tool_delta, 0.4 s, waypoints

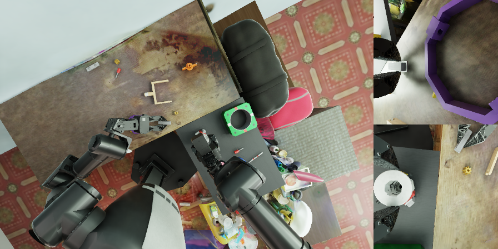R 74 738 -154, -12 96 25, 86 -3 51, 63. L -114 805 -78, 67 74 -3, 3 1 100, 17. Camera 819, 0 99 -11, 100 0 0

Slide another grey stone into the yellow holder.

R500500500500500500464 L500500500500500500483
